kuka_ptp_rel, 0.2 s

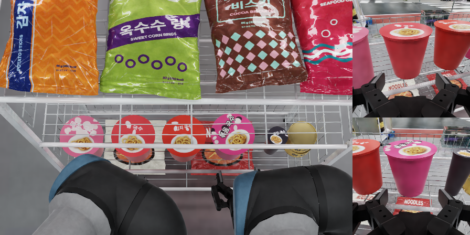R joints -174 35 74 -266 -91 0, 467 -75 -461, 91 8 -41, 8 -100 0, 85. L joints -208 39 75 -271 -80 -5, 464 204 -467, 88 -26 -39, -29 -96 0, 85. Camera 206 85 770, 32 -1 -95, -2 -100 0

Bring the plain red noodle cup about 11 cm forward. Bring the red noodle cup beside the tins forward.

R: PTP_REL {A1 0.64, A2 0.08, A3 0.89, A4 -1.58, A5 -1.42, A6 0.55}
R: GRIP(85.0)
L: PTP_REL {A1 2.39, A2 -0.47, A3 1.32, A4 -0.96, A5 -4.22, A6 1.82}
L: GRIP(85.0)
